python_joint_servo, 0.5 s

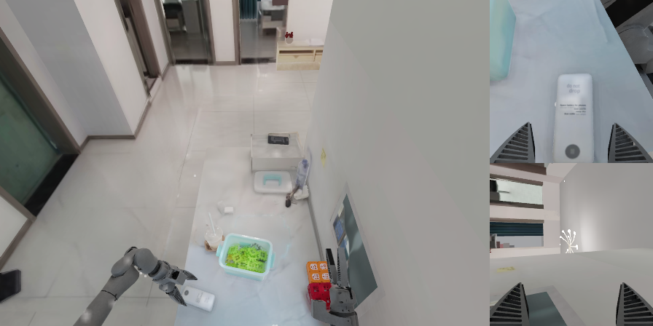R joints -133 4 7 -165 -84 5 -33, 320 -255 467, 91 -2 41, -41 1 91, 119. L joints 76 88 -12 -106 -18 -9 -77, 331 308 81, -9 -42 -90, -95 32 -5, 102. Camera -51 38 1292, 70 0 -72, -3 -100 -2
right.servo_j([-2.329, 0.069, 0.127, -2.882, -1.462, 0.081, -0.571])
right.gripper.move(0.119)
left.servo_j([1.319, 1.529, -0.217, -1.847, -0.317, -0.153, -1.351])
left.gripper.move(0.102)

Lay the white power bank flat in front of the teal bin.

left.servo_j([1.211, 1.535, -0.017, -1.916, -0.280, -0.115, -1.251])
